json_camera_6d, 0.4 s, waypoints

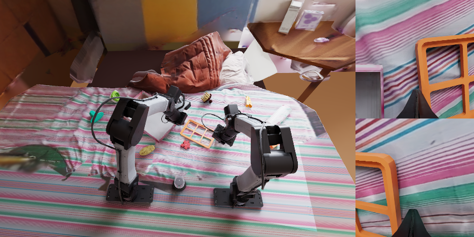R 199 112 915, -24 41 88, 83 55 -4, 0. L 25 23 959, 43 41 81, 78 30 -56, 0. Camera 842, -2 -56 -83
{"right": {"position": [0.199, 0.112, 0.915], "rotation": [0.500, -0.723, 0.477, 0.833, 0.553, -0.035], "gripper": 0.000}, "left": {"position": [0.025, 0.023, 0.959], "rotation": [0.467, -0.863, 0.190, 0.775, 0.297, -0.558], "gripper": 0.000}}

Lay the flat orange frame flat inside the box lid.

{"right": {"position": [0.199, 0.112, 0.915], "rotation": [0.500, -0.723, 0.477, 0.833, 0.553, -0.035], "gripper": 0.000}, "left": {"position": [0.023, 0.035, 0.972], "rotation": [0.473, -0.850, 0.233, 0.779, 0.280, -0.560], "gripper": 0.000}}
